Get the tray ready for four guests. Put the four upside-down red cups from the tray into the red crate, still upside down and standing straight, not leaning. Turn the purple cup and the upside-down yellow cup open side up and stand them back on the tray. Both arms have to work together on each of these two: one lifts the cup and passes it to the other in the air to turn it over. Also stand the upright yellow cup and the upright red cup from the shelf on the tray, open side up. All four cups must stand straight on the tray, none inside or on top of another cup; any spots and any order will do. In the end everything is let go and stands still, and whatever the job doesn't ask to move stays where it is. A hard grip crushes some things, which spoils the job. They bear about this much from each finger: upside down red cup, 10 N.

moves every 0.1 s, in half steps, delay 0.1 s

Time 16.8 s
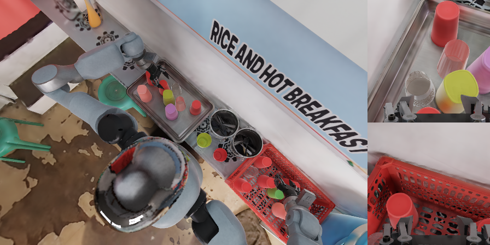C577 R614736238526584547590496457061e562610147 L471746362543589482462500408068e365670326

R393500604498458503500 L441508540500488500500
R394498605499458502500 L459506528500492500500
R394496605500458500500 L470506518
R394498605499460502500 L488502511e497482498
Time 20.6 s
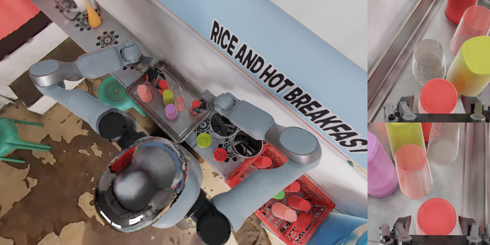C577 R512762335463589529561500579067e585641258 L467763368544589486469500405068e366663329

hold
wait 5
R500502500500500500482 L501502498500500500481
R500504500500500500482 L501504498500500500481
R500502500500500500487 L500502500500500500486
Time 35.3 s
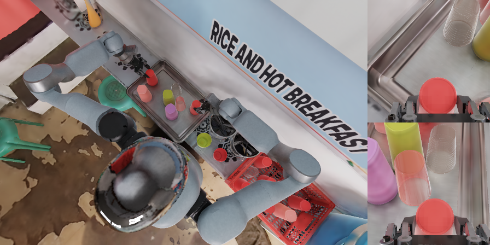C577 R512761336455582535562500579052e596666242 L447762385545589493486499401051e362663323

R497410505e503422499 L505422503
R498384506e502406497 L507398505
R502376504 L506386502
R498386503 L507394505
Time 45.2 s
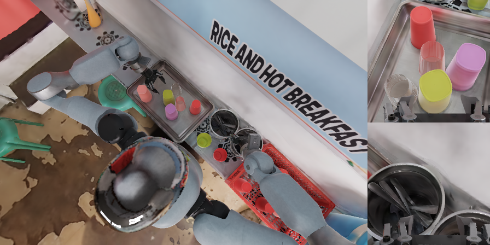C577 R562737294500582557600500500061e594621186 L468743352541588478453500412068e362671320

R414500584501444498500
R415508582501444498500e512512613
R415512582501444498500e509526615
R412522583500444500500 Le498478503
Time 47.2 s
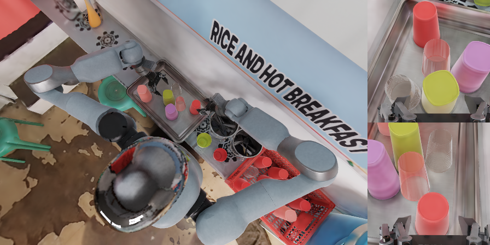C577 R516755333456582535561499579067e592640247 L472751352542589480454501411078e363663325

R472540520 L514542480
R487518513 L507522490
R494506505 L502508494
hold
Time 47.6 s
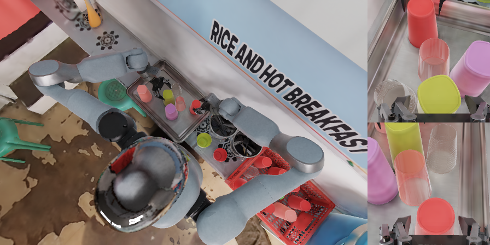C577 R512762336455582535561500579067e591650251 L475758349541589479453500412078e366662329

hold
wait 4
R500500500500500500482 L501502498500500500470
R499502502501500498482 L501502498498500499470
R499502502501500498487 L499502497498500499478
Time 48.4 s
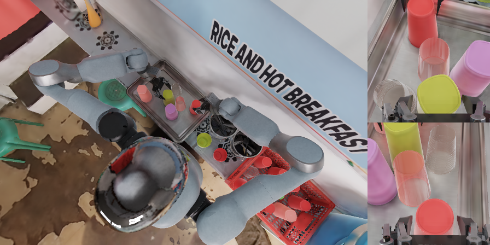C577 R512762337455582535561500579058e591650251 L475758349541589478453500412064e366662329

Re503510495 L499502502500500500493
Re505510493 L500502500500500500492
L500502500500500500492
hold
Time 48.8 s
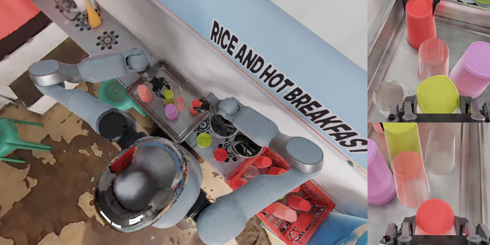C577 R511762337455582536561499579051e592651251 L475758349541588478453500412057e366662329

hold
R501484498 L500486500
R503468499 L500470500
R502434504 L502440501
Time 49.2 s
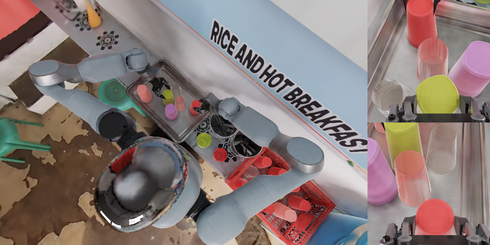C577 R511760336456582535561500579051e592650250 L474757349541589478453499412057e366662329

R501414506e512464472 L506418502
R501388506e511454466 L508396503
R499376504 L508384503
R500384507 L507392505
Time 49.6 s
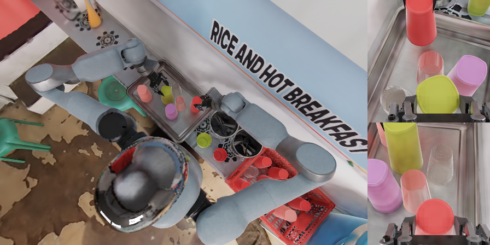C577 R511743336455583534561500579051e593642245 L474741348540589477454498411057e364664326

R501400506 L506408502
R502432501 L506436502
R502452504e484446491 L506454502e501482503
R502478501e486458500 L504476498e499482502
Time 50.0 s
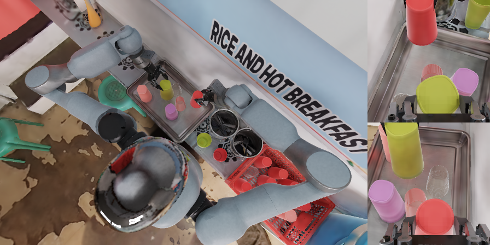C577 R511726336455582535561500579051e593632241 L474725349541588478454499411057e364665325

R503492502 L502490501
hold
L503496499
L503496499
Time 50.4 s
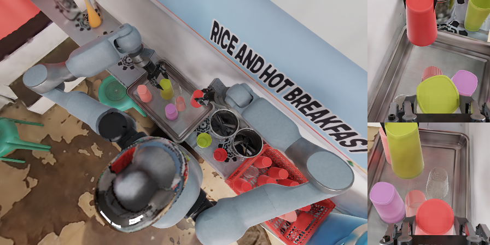C577 R511725336455582535561499579051e592628239 L474723349541588478453500412057e364663326

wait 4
R510492485502504504500 L506496495497500498490
R519484472505508506500 L511492491492498494490
R540474442511514512500 L519488486485496490490
R551468419513518516500e542502357 L523486484481494489490
R567472395515522517500e539518316 L532480478474494485490e503486507
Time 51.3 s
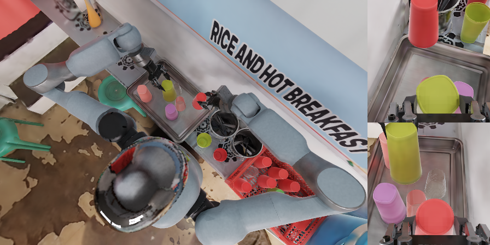C577 R517720329453577543567499574051e596629225 L478721346546584472454495411057e364663326

R568472387518524517500 L540476474469494481490e503486507
R571484379516526516500 L541476475468492480490
R569492378515526513500 L542474473466490479490
R568498379512524511500e441602271 L544474472466492479490
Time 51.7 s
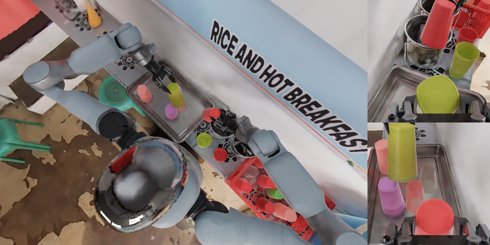C577 R532716308455566560578497562051e598637185 L486715339558569457456481412057e365662327

R569498382509520508500e407618281 L544474472466492479490
R572496384505516506500 L545474470465492481490
R578496386504514505500 L543474469465492481490
R578496389501510503500 L543474469465492481490
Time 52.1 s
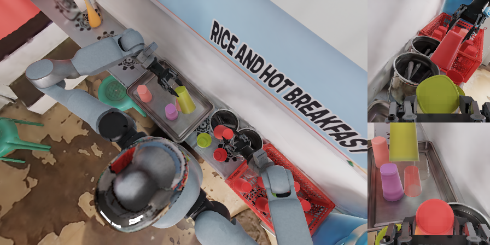C577 R546716283459562567585498553051e581657145 L496708332570546445457466416057e366662329

R583498390498508499500 L543476469465492481490
R587496390496504495500e400526441 L543476469465492481490
R588496388493502495500e423498457 L543476466465492481490
R589504384487498491500 L542476463465492481490
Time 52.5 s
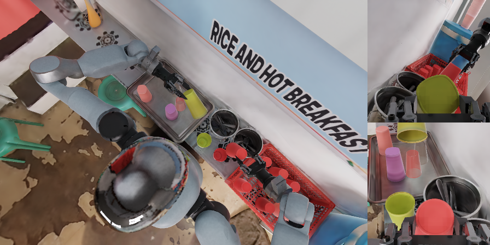C577 R560715260461564566585498553051e558669128 L506701326579519441455453424057e369661333

R587502383487494491500 L543474462465494481490
R586500385485490490500 L543476462465494481490
R590502382483490489500e493454493 L543476462463494480490
R585504386483490489500e501440496 L539478464465494481490
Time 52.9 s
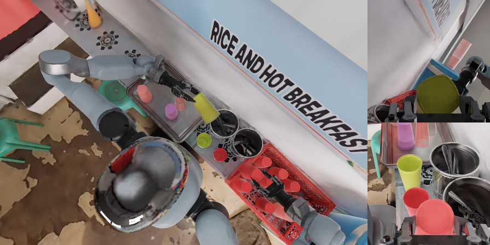C577 R576716237461573556580497559051e552668125 L515694319583492444450443435057e375659340

R579512384481488489500 L536478464468496483490
R562542409484490491500 L530482470474496485490
R547570431486494495500 L524486473479496488490
R523602463493498500500e521454512 L515492481483498493490e552488538
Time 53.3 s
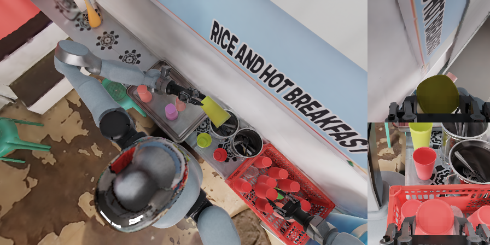C577 R590721217462581545575498566051e553656125 L523688313582470451445437445057e386659350

R510618482e528452516 L510494485489500495490e546484532
R493628485495500504500 L505500493
R493626488
R493602493
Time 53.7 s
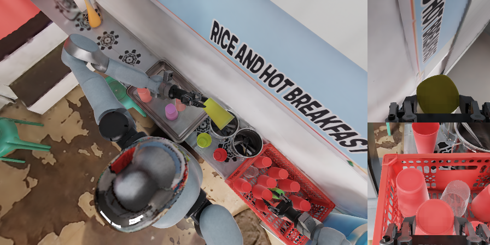C577 R592744214463582544574498567051e558650128 L525687310581464454443436449057e393658355

R496582492e536496522
R499558494e529494518
R497546491
R499524494
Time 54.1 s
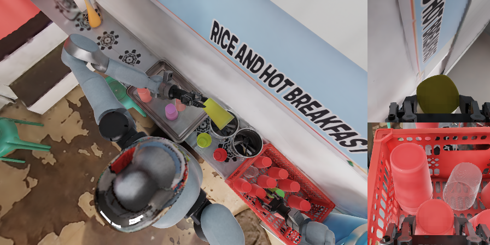C577 R592758214462582543574499567051e564650131 L525687310581464454443436449057e393657355

R499510494 Le507492505
R501502496 Le507492505
R502502497
R501502496
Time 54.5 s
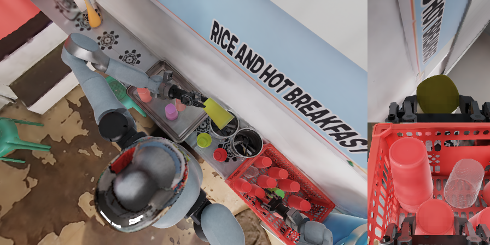C577 R592760214462582543574499567051e565650132 L525687311581464454443436449057e393657356

R501502496
hold
hold
hold
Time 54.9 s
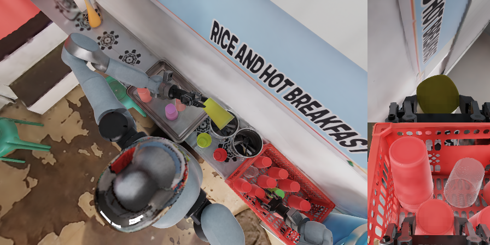C577 R592760214462582543574500567051e566650132 L525687311581464454443436449057e394657356

hold
R500500500500500500511
R500500500500500500511
R500500500500500500508
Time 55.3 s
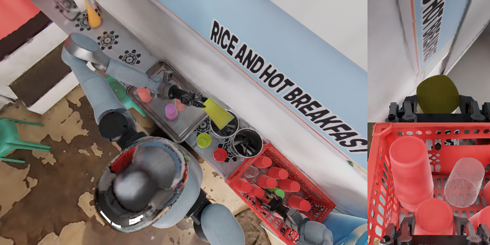C577 R592760214462582543574500567056e566650132 L525687311581464454443436449057e394657356

hold
hold
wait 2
R500482500
R499464502
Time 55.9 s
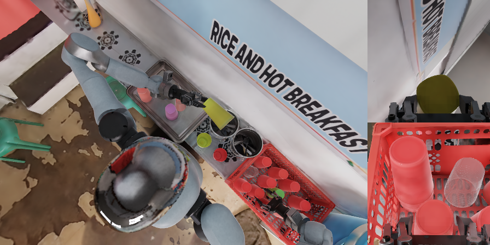C577 R592760213462582542574500567061e565650132 L525687311581464454443436449057e394657356

R492428519504504508500
R481404531509506516500
R467404552515514527500
R453412569519520540500e504486505
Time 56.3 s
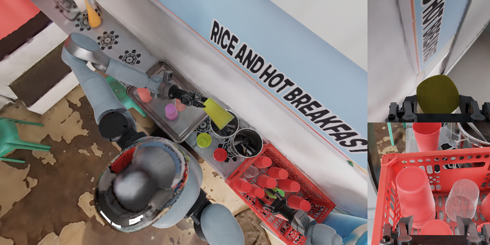C577 R588745217456576547577505564061e562649130 L525687311581464454443436449057e394657356

R441428576520520545500e517486511
R439440575519520547500
R435444574519520550500
R435444574519520550500
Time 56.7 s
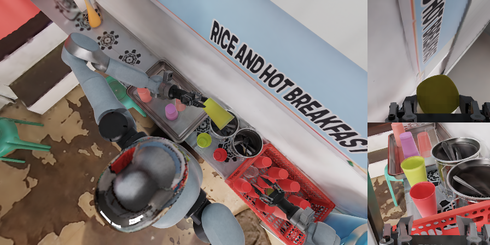C577 R578730233445552565582522553061e564647131 L525687311581464454443436449057e394657356

R434446576519520550500
R432444575522520549500
R430444573522520549500e523498516
R429444575519520550500e526500518
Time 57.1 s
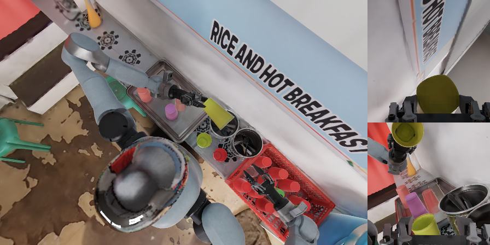C577 R567717248444520581579542544061e566648133 L525687311581464454443436449057e394657356

R428442574518518551500
R426440576521518551500
R429440575521518551500
R428438574523518552500
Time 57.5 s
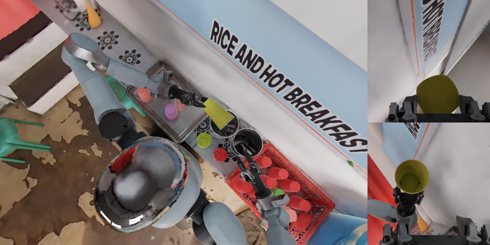C577 R556705264456490589568562540061e572651137 L525687311581464454443436449057e394657356

R435444567520516545500
R439450557518514541500
R457462541511510530500
R466474528507504522500
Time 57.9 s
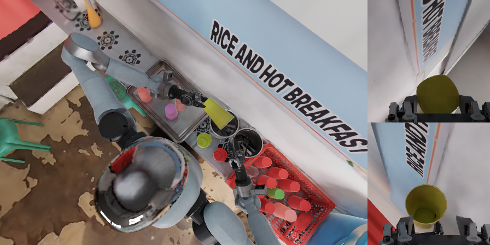C577 R545695276474467591553574542061e579661143 L525687311581464454443436449057e394657356

R485488514505502511500
R489496505
hold
hold
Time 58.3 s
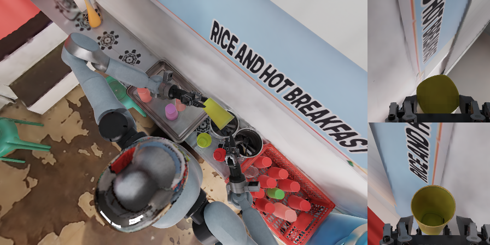C577 R542693279478463590549576543061e582666146 L525687311581464454443436449057e394657356

hold
R500498500500500500540
R500498500500500500540
R500500500500500500531
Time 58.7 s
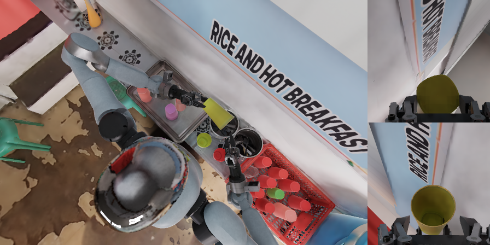C577 R542693279478463590549576543080e582666146 L525687311581464454443436449057e394657356

R500500500500500500512
hold
hold
hold
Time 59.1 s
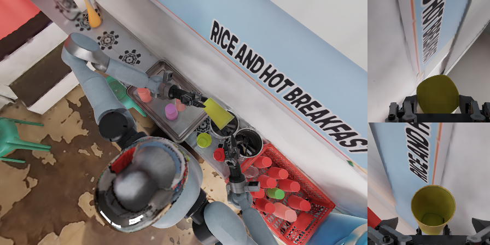C577 R542693279478463590549576543101e582666146 L525687311581464454443436449057e394657356

hold
R495492518
R490486536
R480470557
R479464570
R479466559
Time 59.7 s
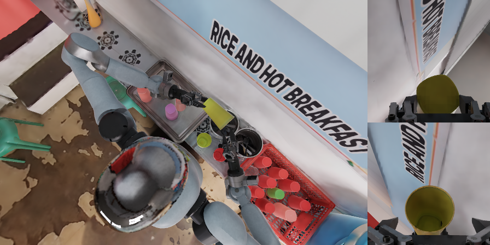C577 R541691287479465591549577541101e584670149 L525687311581464454443436449057e394657356

R483472542
R493486522
R495490507e497512498
Re493508493
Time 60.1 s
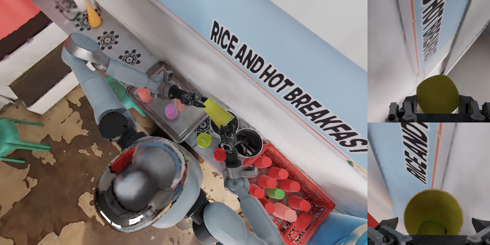C577 R538687295478463590549576543101e587675154 L525687311581464454443436449057e394657356

hold
hold
R499500502500500500470
R499500502500500500470
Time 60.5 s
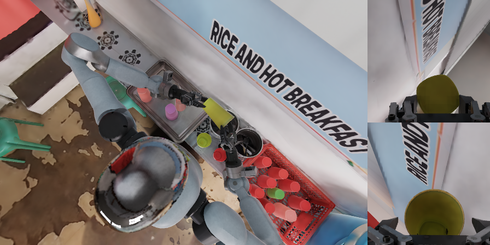C577 R538687295478463590548576543098e586676153 L525687311581464454443436449057e394657356

R499498502500500500477
R500500500500500500493
R500500500500500500493
R500500500500500500493
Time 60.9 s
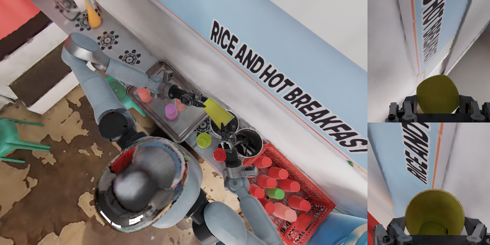C577 R538687295478463590549576543079e586676153 L525687311581464454443436449057e394657356

L500500500500500500523
L500500500500500500523
L500500500500500500518
L500500500500500500505
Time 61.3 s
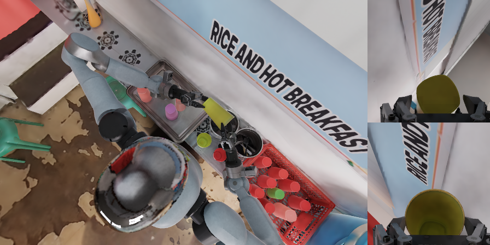C577 R538687295478463590549576543079e586676153 L525687311581464454443436449076e394657356

hold
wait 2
L491504506
L480508511
R495508507497496493490 L467518523503500502500
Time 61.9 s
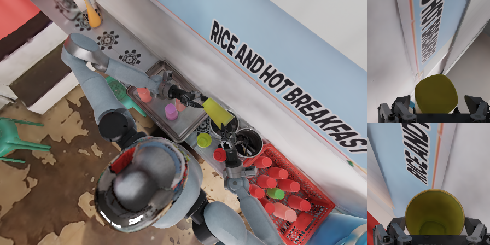C577 R538687295478463590549576543079e586676153 L524687311581464454442436449078e393657356

R492516512495494487490 L455526530505500503500
R488530521493488475490 L450532541513498509500
R482542526491484467490 L450534545524498514500
R482552536489480459490 L456530550532498517500
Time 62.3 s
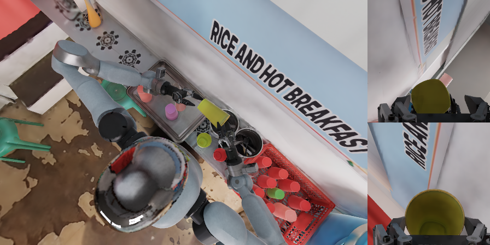C577 R535692297467471590554572543079e587676154 L514693315582472450445437446078e382659347

R478556539487478455490 L462526549536498518500
R481556542487478452490e516520530 L463524547539500517500
R478556543487478452490e517524538 L463524547539500517500
R479554544486478454490 L463524547538500519500
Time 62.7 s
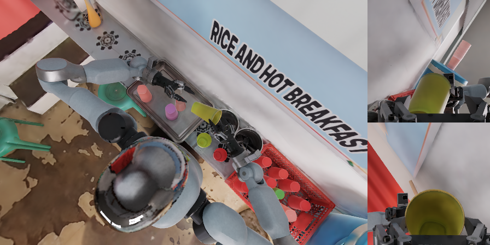C577 R528704305446495584568557547079e590678160 L505700323583497445452446431078e368664332

R476554542486476454490 L461526546538500519500
R478552543488476453490 L460524545538500519500
R477552545488476453490 L460524545538500519500
R475554544487476455490 L458524544538502519500
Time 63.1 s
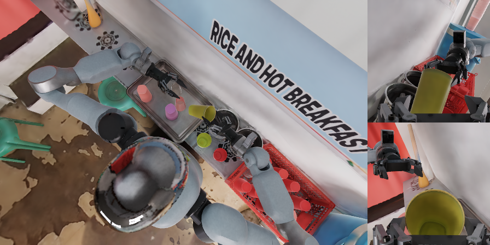C577 R523717312435524573575538554079e596682174 L497707332581524447458460418078e363667324

R473554542487476455490e524518603 L460526541538502519500
R473558542486476454490e521510614 L460528541538500519500
R472554544487476455490 L460528538538502519500
R473558542487476455490 L460526533536502518500
